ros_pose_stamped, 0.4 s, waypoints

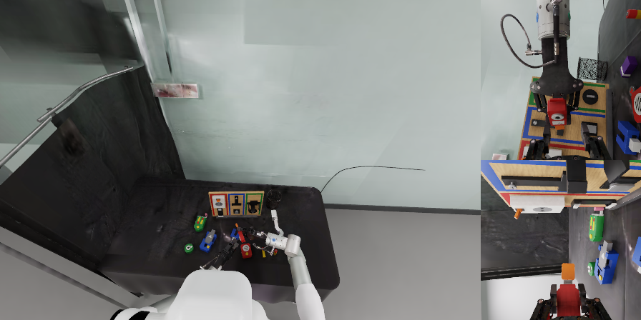R 435 -39 152, 26 95 -14, 2 -15 -99, 28. L 374 -14 136, 84 -53 10, 2 -15 -99, 42. Camera -41 -64 1186, 67 5 -74, 8 -100 1
right_pose: {position: {x: 0.4350, y: -0.0386, z: 0.1516}, orientation: {x: -0.752, y: 0.077, z: -0.108, w: 0.646}}
right_gripper: {position: 0.0279}
left_pose: {position: {x: 0.3743, y: -0.0144, z: 0.1356}, orientation: {x: -0.356, y: 0.570, z: -0.669, w: 0.319}}
left_gripper: {position: 0.0425}

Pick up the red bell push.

right_pose: {position: {x: 0.4346, y: -0.0386, z: 0.1515}, orientation: {x: -0.753, y: 0.077, z: -0.108, w: 0.644}}
right_gripper: {position: 0.0135}
left_pose: {position: {x: 0.3793, y: -0.0189, z: 0.1347}, orientation: {x: -0.366, y: 0.568, z: -0.665, w: 0.318}}
left_gripper: {position: 0.0417}
